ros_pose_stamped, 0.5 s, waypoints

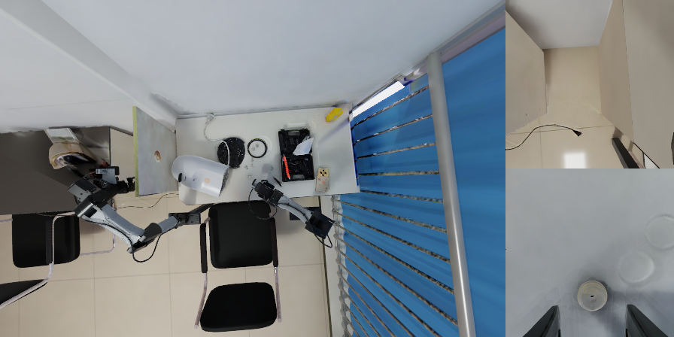R 180 -120 39, 17 28 -95, 84 -54 -1, 38. L 274 566 319, 48 -1 -88, 0 -100 1, 98. Camera 249 -73 1207, 5 1 -100, -4 -100 -1
right_pose: {position: {x: 0.1800, y: -0.1200, z: 0.0389}, orientation: {x: -0.866, y: -0.473, z: -0.143, w: 0.082}}
right_gripper: {position: 0.0376}
left_pose: {position: {x: 0.2736, y: 0.5661, z: 0.3191}, orientation: {x: 0.968, y: 0.000, z: 0.249, w: 0.005}}
left_gripper: {position: 0.0982}

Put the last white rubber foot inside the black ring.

right_pose: {position: {x: 0.1787, y: -0.1210, z: 0.0041}, orientation: {x: -0.866, y: -0.472, z: -0.144, w: 0.081}}
right_gripper: {position: 0.0382}
left_pose: {position: {x: 0.2736, y: 0.5660, z: 0.3192}, orientation: {x: 0.968, y: 0.000, z: 0.249, w: 0.005}}
